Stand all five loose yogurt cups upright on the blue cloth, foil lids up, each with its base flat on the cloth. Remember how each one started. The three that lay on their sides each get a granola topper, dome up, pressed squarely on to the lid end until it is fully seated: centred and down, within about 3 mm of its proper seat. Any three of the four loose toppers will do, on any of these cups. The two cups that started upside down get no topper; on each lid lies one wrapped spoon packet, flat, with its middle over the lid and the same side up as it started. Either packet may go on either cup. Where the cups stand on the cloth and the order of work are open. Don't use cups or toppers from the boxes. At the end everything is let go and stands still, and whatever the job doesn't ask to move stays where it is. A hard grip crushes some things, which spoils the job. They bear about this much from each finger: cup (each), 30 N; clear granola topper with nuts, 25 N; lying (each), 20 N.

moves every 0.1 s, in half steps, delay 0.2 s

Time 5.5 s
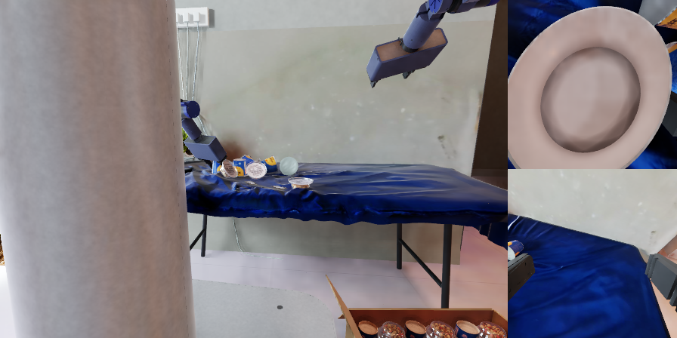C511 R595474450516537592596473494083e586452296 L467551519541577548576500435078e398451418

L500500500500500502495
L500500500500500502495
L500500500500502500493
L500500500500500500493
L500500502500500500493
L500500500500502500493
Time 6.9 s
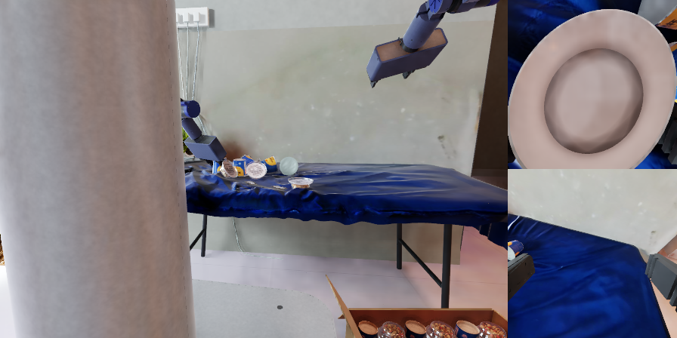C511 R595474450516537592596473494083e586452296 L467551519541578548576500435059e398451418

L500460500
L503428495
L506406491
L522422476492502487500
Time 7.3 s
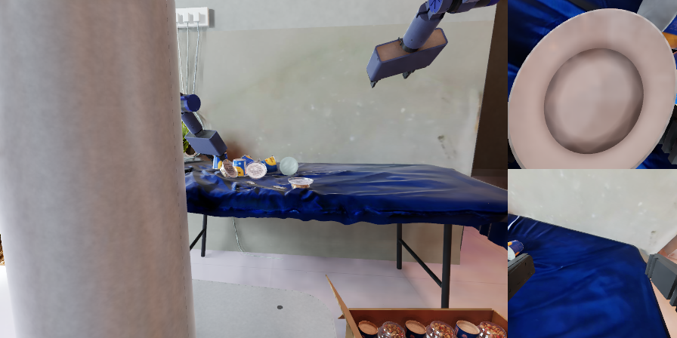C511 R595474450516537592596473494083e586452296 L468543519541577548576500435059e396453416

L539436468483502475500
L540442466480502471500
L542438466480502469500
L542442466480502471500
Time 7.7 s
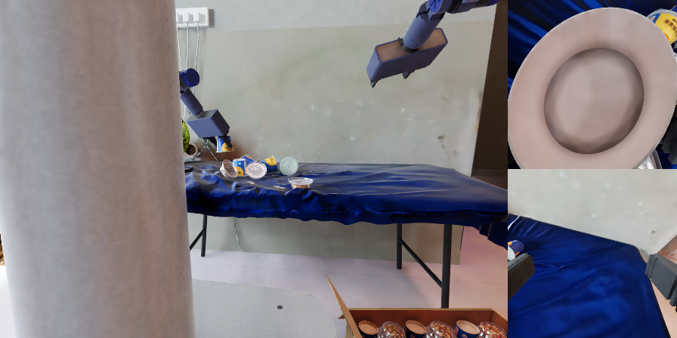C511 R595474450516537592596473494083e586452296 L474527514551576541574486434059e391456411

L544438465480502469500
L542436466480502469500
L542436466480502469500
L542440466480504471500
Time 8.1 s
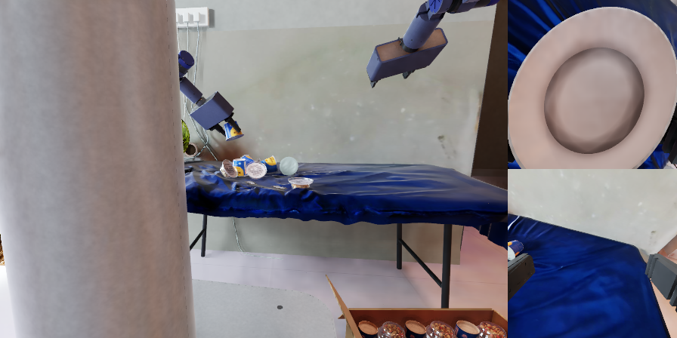C511 R595474450516537592596473494083e586452296 L483514507568567530567461437059e390457410

L545438467480504471500
L545436467480502471500
L544436465480502469500
L542438466480504469500
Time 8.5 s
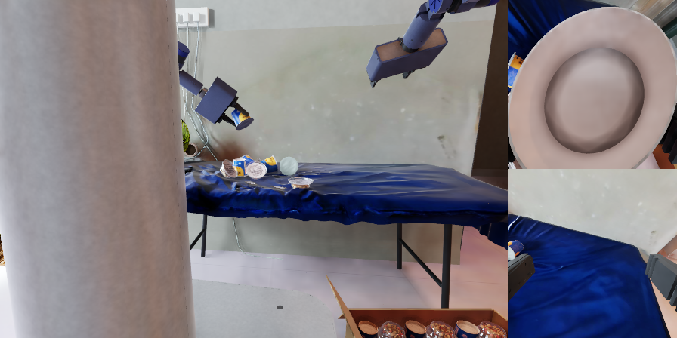C511 R595474450516537592596473494083e586452296 L492501499582555518554438443059e392457408

L542438466480504471500
L542436466480502471500
L544434465480502469500
L527462481488502482500
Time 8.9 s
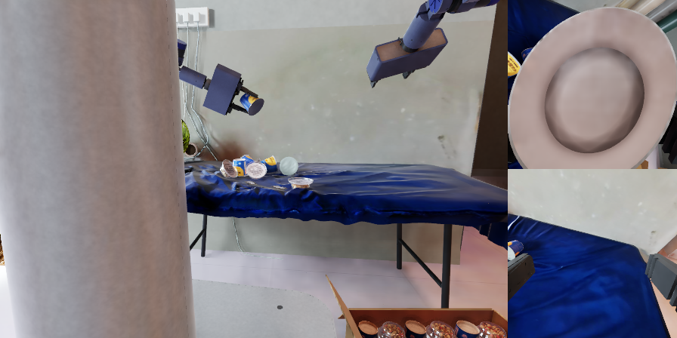C511 R595474450516537592596473494083e586452296 L501487492592537510537420453059e395457407

L507490495
hold
hold
hold
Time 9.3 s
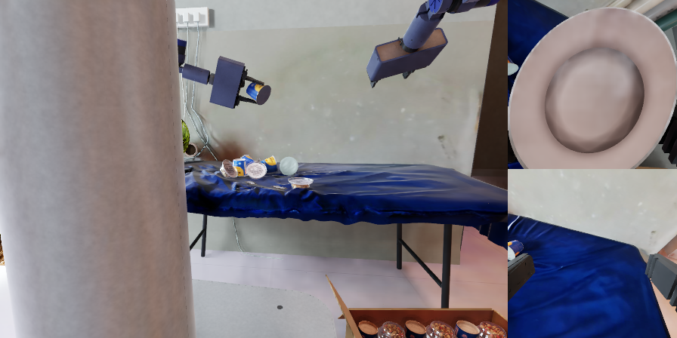C511 R595474450516537592596473494083e586452296 L506480489596527507527413458059e398457405

R492506501501502508500e492502501
R472520505503506528500e474508505
R443536513504510554500e453514511
R415546522506516578500e432520519
R390546531510520598500e413520526
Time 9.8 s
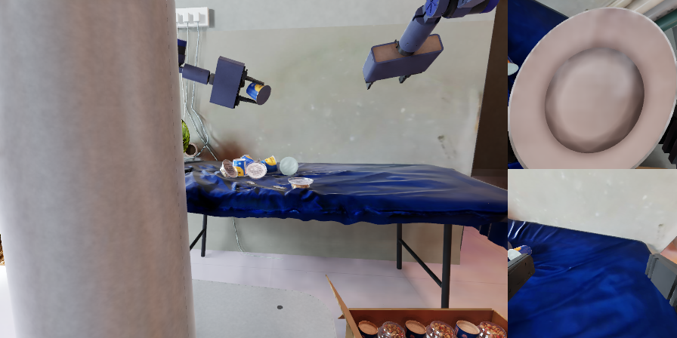C511 R590478451513538592599488491083e582453297 L506480489596527507527413458059e398457405

R367538541511524614500e400520533
R353526550511528624500e392516540
R347510555509530624500e391510547
R340496558506530629500e387502551
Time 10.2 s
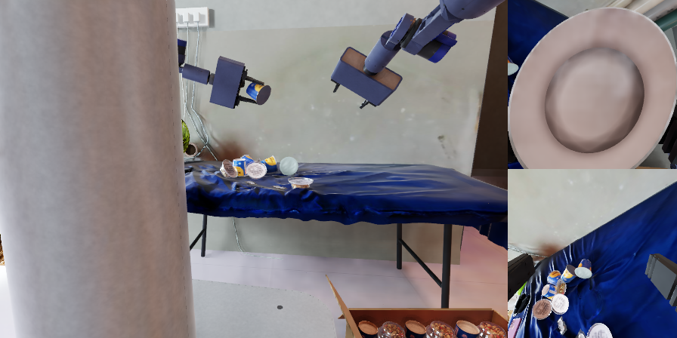C511 R566486458499536593576561477083e564457303 L506480489596527507527413458059e398457405

R342484560503528624500e392496555
R350476556499524614500e402490553
R365470550498520598500e415486548
R386470542497516582500e430484541
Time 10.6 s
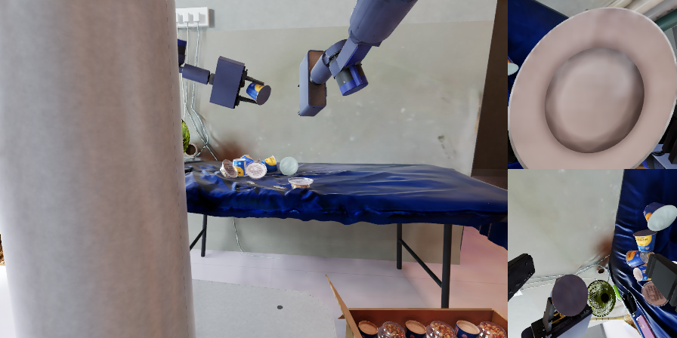C511 R533486470489527596489595472083e542457313 L506480489596527507527413458059e398457405

R411472533495510562500e449486532
R448482518496504535500e471492520
R483494505499502508500e491496506
R496498501
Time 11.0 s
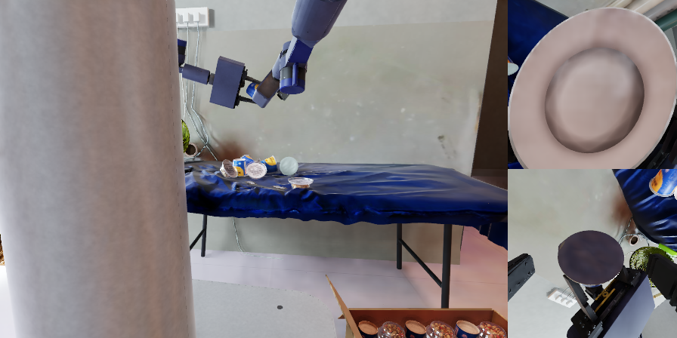C511 R511481478486523596439575473083e529454321 L506480489596527507527413458059e398457405

hold
hold
hold
hold
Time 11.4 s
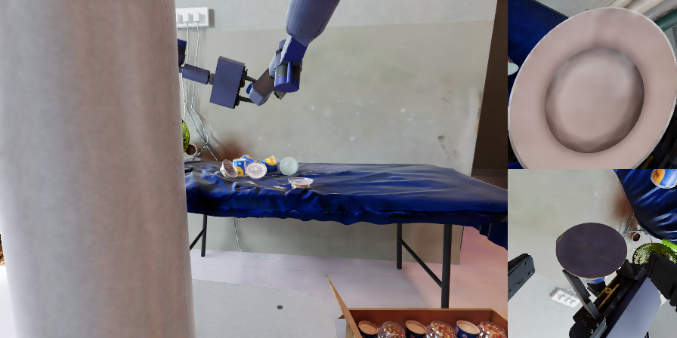C511 R509480479486522597436572474083e527454322 L506480489596527507527413458059e398457405

R500502510
R501506518500498502500
R501504518e518512519
R499504516
R499504514
R499502514
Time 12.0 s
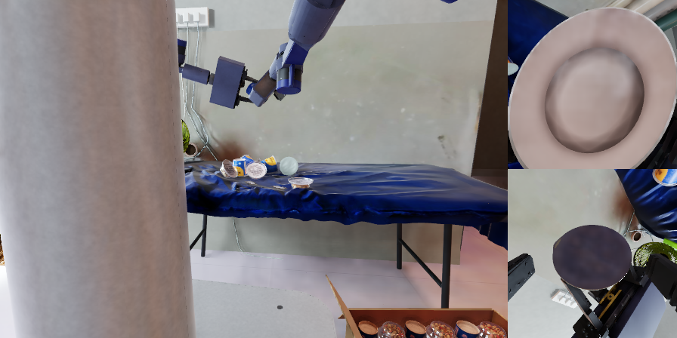C511 R509480482485522596435572474083e529455325 L506480489596527507527413458059e398457405

R498502513
R498502511
R498502511
R500502510
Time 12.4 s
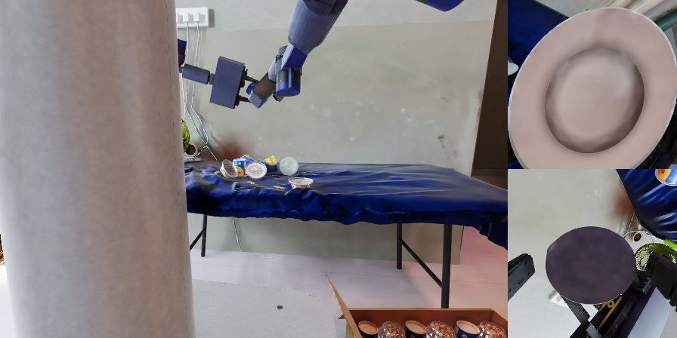C511 R509481484485522596436572474083e530456327 L506480489596527507527413458059e398457405

R499502508
R499502506
R497502507
R498500509
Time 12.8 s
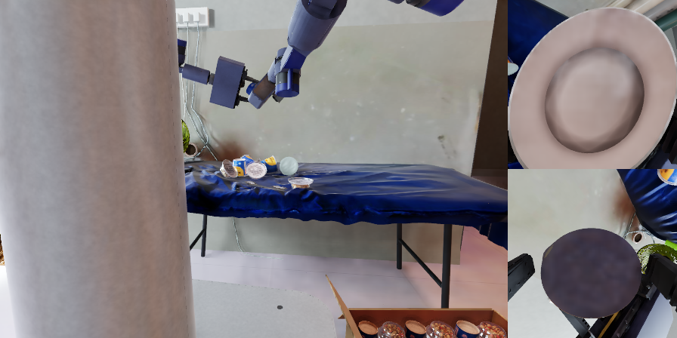C511 R509482486485522596436572474083e530457330 L506480489596527507527413458059e398457405

R499500508
R499502508
R499502508
R499502508
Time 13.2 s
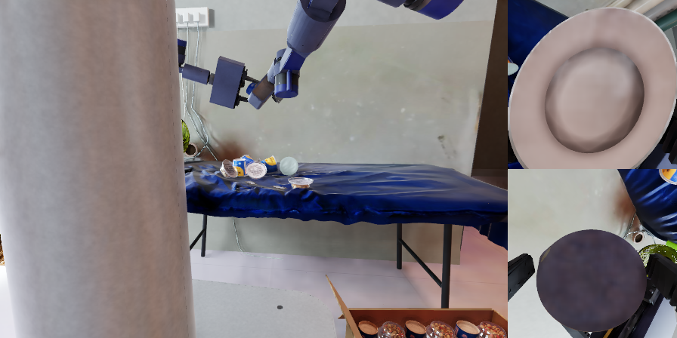C511 R508482488485522596436572474083e530457331 L506480489596527507527413458059e398457405

R499502506
R499500506
R499500504
hold
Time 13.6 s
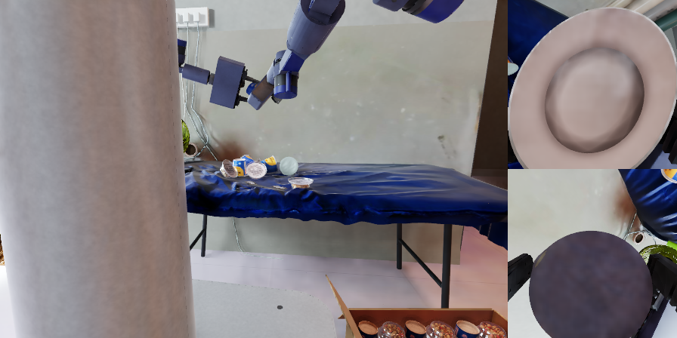C511 R508482489485522596436572474083e531457333 L506480489596527507527413458059e398457405

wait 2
R500500500500500500495
R500500500500500500495
R500500500500500500493
R500500500500500500493
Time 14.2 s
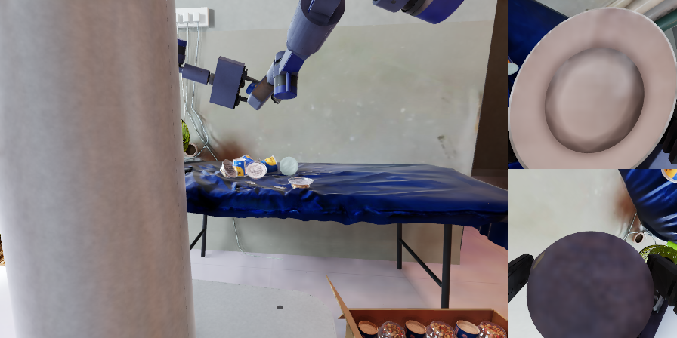C511 R508482490485522596436572474080e531457333 L506480489596527507527413458059e398457405

R500500500500500500493
R500500500500500500493
R500500500500500500493
R500500500500500500493
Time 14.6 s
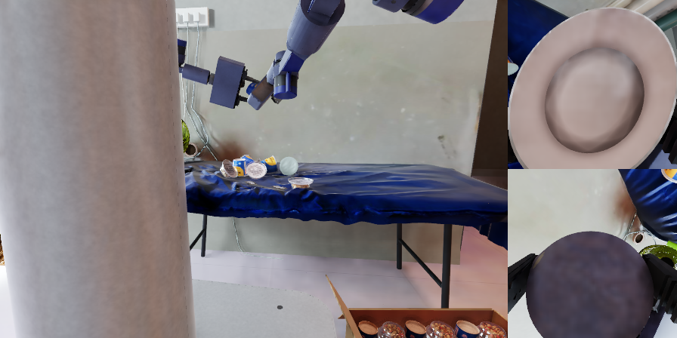C511 R508482490485522596436572474072e531457333 L506480489596527507527413458059e398457405

R500500500500500500495
R500500500500500500506
hold
hold
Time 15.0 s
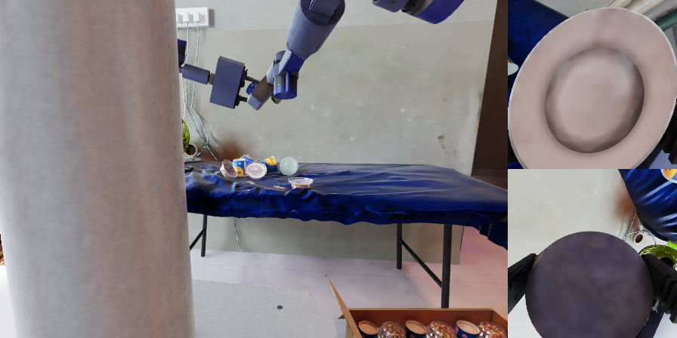C511 R508482490485522596436572473071e531457333 L506480489596527507527413458059e398457405

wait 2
L500500500500500500522
L500500500500500500522
L500500500500500500513
hold
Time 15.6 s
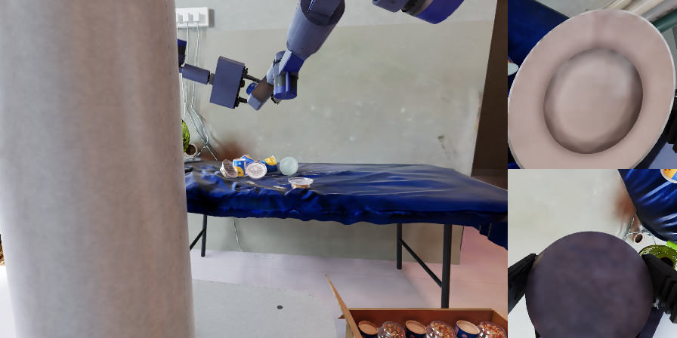C511 R508483490485522596436572473071e531457333 L506480489596527507527413458075e398457405

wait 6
L484496501e491504494
L440486497500498498500e468516482
L392474489e440526464
L364466479e423528455
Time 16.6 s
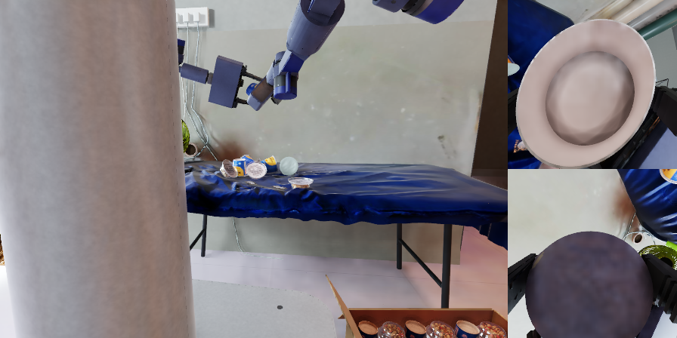C511 R508483490485522596436572473071e531457333 L503479489596526507527413458081e396458404

L360468467e420524452
L377472460500502502500e428518454
L425484471e456510472
L469494487e481504487
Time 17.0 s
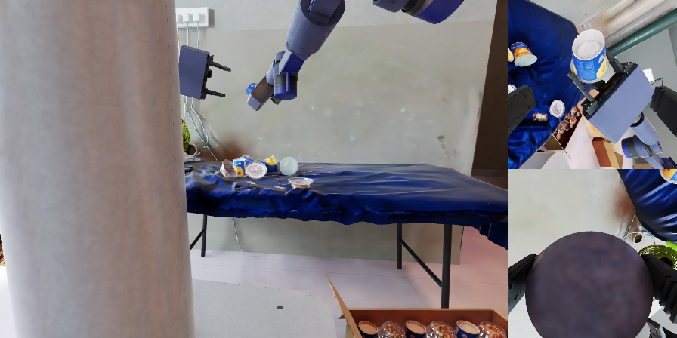C511 R508483490485522596436572473071e531457333 L476472484596526507527413458081e382463396

L493500497
hold
hold
hold
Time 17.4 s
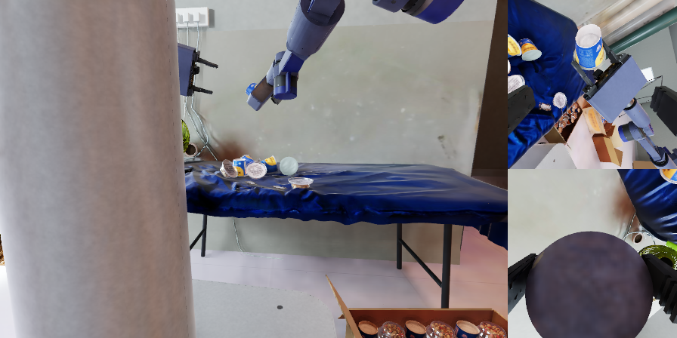C511 R508483490485522596436572473071e532458333 L468470481596526507527413458081e377464393

R500506498501498492500e516506501
R503528493502488467500e541516503
R510558486504476436500e570524503
R521586480506468413500e597528506
R544608474511460392500e622526512
R574622472512454380500e641520514
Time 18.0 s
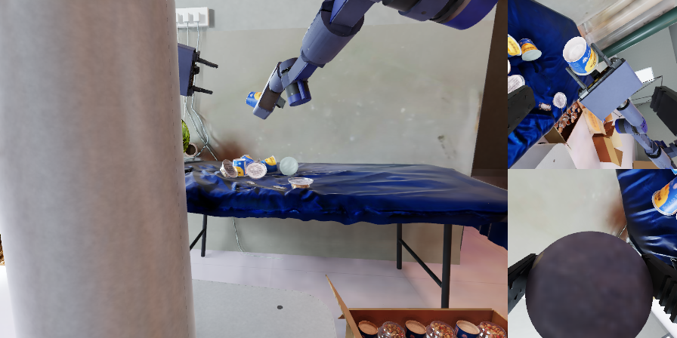C511 R509491488481525595467589469071e543461334 L468470481596526507527413458081e377464392

R609628472511452374500e648508519
R635624471511452372500e646496520
R660612474512452376500e644484522
R669592477508456389500e632474520
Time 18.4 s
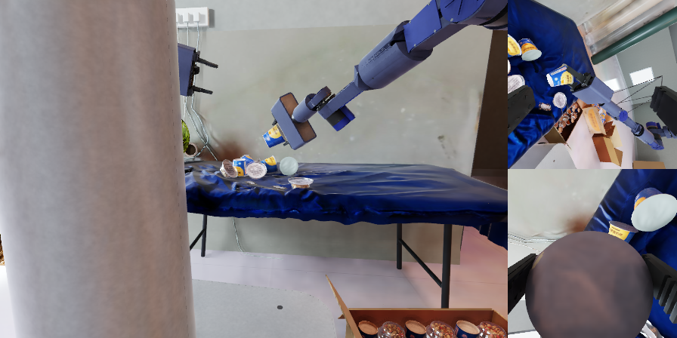C511 R526517481478538590560578482072e571464337 L468470481596526507527413458081e377464392

R656568483505462406500e607472517
R628546488503470428500e580474514
R580524493503482459500e546482508
R532508498501494486500e514494501
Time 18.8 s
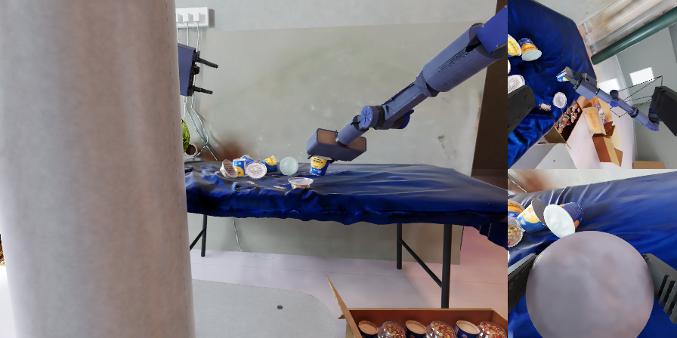C511 R559535477484548586599512511072e597460341 L468470481596526507527413458081e377464392

R506500499
hold
hold
hold
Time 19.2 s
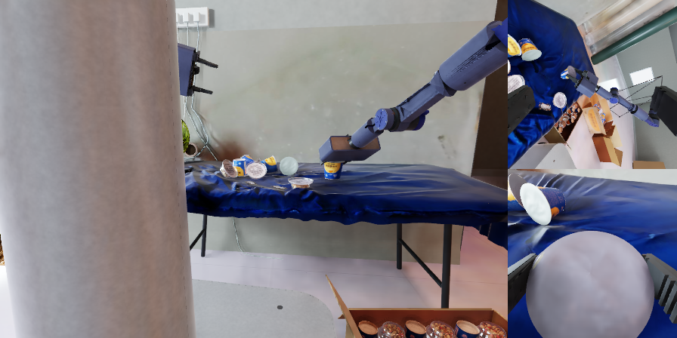C511 R566537477486549586599500517072e602457342 L468470481596526507527413458081e377464392

R500504500
R500506500
R498508502
R498506502
R500506500
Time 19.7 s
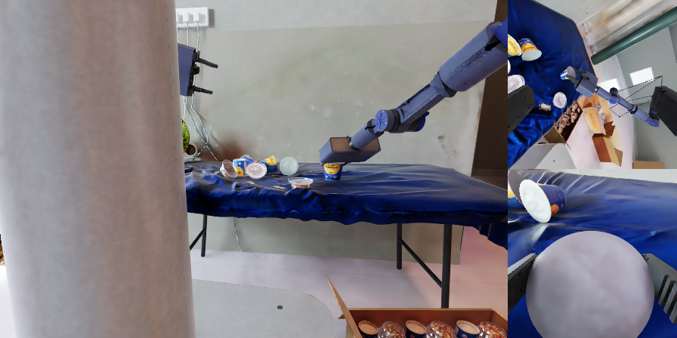C511 R566538476486550586599500517072e602457343 L468470481596526507527413458081e377464392

R500508500
R500506500
R500504500
R500504500
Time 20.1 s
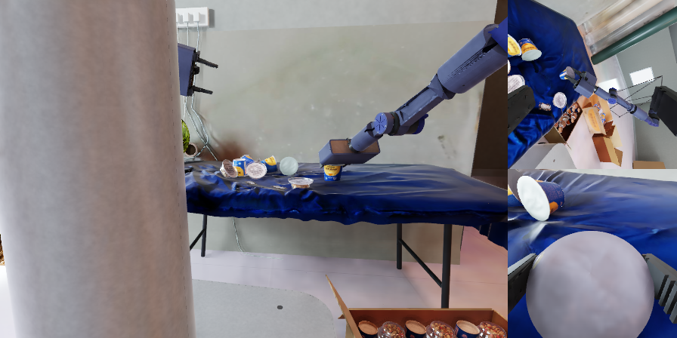C511 R566540476486550586599500517072e602457344 L468470481596526507527413458081e377464392

R500506500
R500506500
R500504500
R500504500
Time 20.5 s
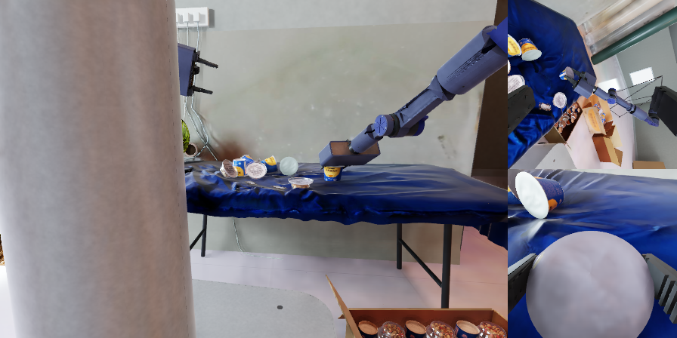C511 R566541476486550586599500517072e602457344 L468470481596526507527413458081e377464392

R500504500
R500504500
R500506500
R500506500
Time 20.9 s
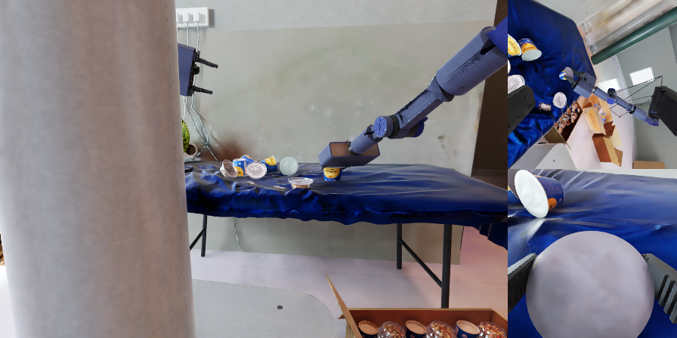C511 R566541476486549586599500517072e602458345 L468470481596526507527413458081e377464392

R500506500
R500500500
R500500500
hold
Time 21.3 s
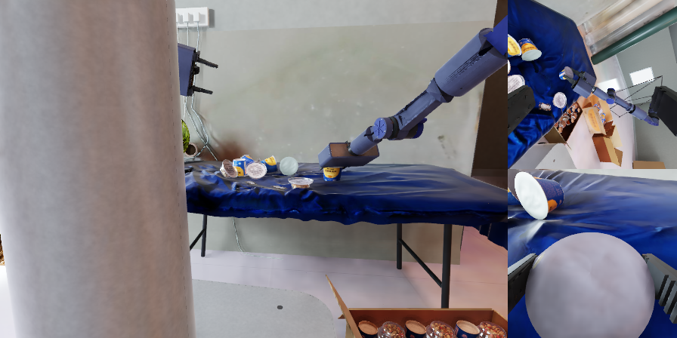C511 R566541477485548586599500517072e602457346 L468470481596526507527413458081e377464392

hold
R500500500500500500514
R500500500500500500511
R500500500500500500506
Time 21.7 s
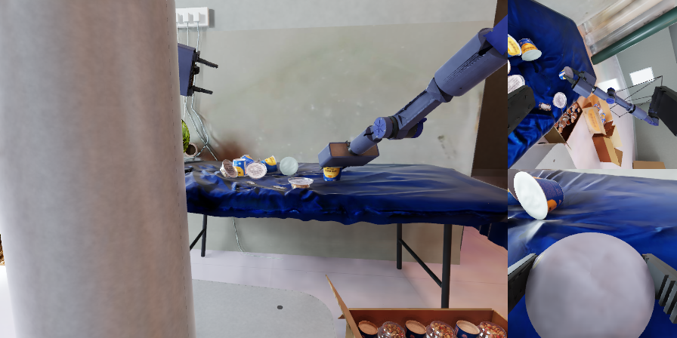C511 R566541477485549586599500517074e602457346 L468470481596526507527413458081e377464392

hold
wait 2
R502476489
R503452481
R506446477
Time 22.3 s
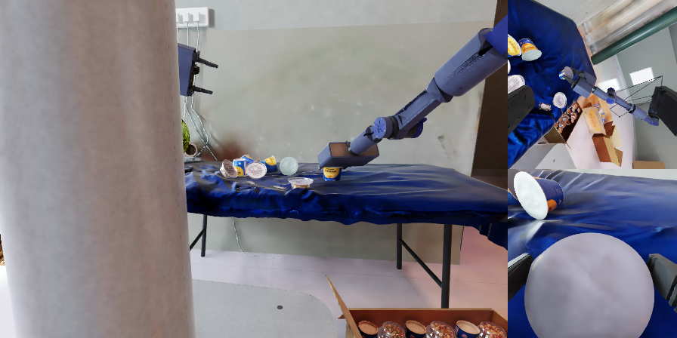C511 R566540477485549586599500517082e602457345 L468470481596526507527413458081e377464392

R506448477
R463444485485496495500
R420442495470490489500
R408440499464490490500
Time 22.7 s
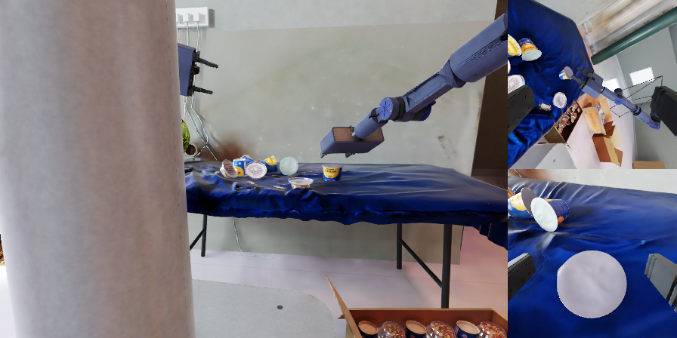C511 R565530473485551585598499517082e602458336 L468470481596526507527413458081e377464392

R409438501466490490500
R448462504483496495500
R484488503
hold
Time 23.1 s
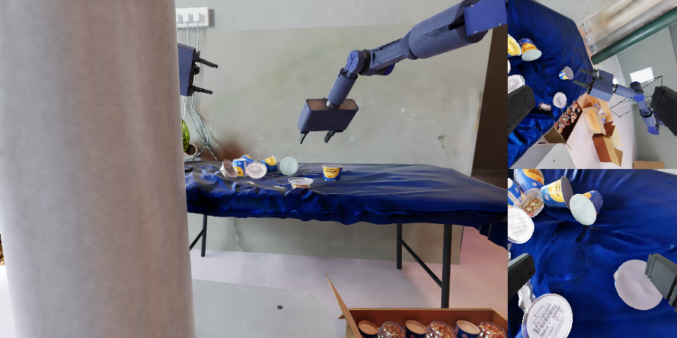C511 R547517472484570569597498525082e591462339 L468470481596526507527413458081e377464392

hold
hold
R498506502498500498500e497500507
R496524511493502497500e484504521
R488548521487504498500e465508539
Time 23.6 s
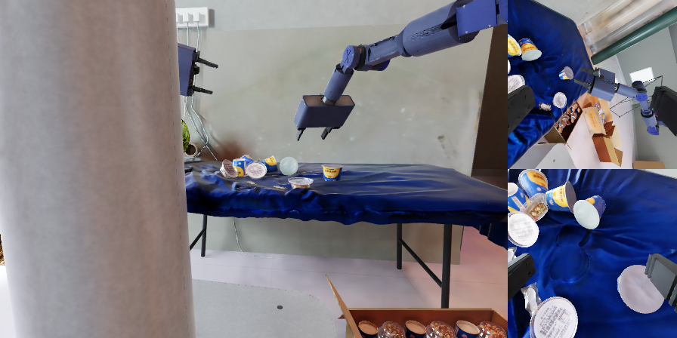C511 R546517472485571569597497525082e588462341 L468470481596526507527413458081e377464392

R476566525481504497500e447508557
R460576526477502496500e436504569
R441580523473500497500e426498581
R418576519471498497500e415490591
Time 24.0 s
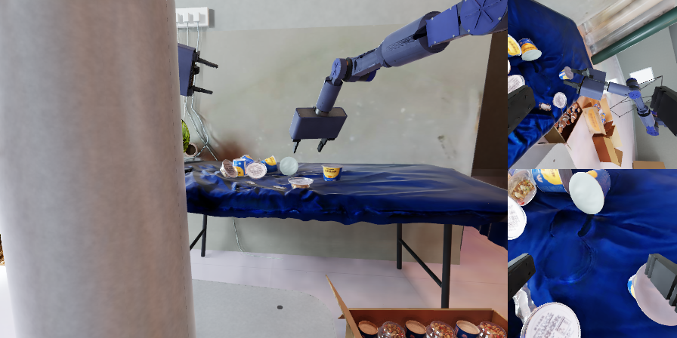C511 R543529476488579560597498522082e580463350 L468470481596526507527413458081e377464392

R400566510469494496500e412482594
R388550500470490493500e409472592
R382534491472486493500e412464585
R389522484474484493500e421458578
